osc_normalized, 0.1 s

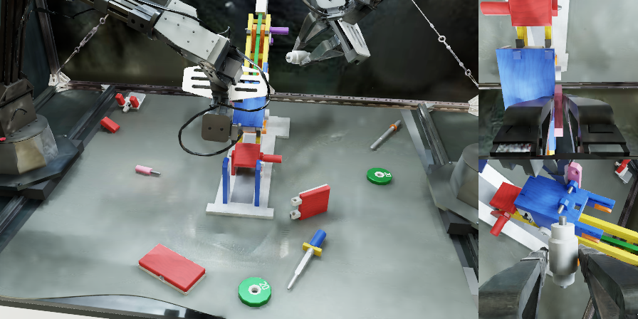R 61 -97 275, 15 69 -71, 69 44 57, 22. L 69 32 179, 71 1 -71, 0 100 1, 8. Camera -745 -87 587, 82 11 -56, 13 -99 0

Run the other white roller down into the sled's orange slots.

[0.000, 0.000, 0.000, 0.000, 0.000, 0.000, 1.00, 0.006, 0.003, -0.010, 0.000, 0.000, 0.000, 1.00]
